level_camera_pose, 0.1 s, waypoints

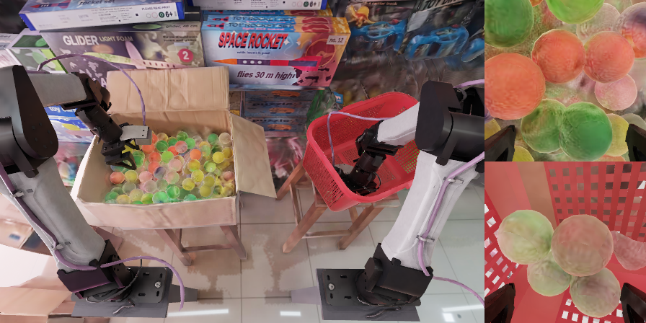R 335 702 282, -15 94 -32, 93 24 27, 75. L -336 581 374, 24 97 -11, 18 -15 -97, 77. Camera 1421, -1 85 52, 100 1 0
R584675321485594468593524527075 L416645343524597489518485403077

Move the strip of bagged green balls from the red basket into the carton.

R583680321486595473594521528075 L417650344523597491520486403077
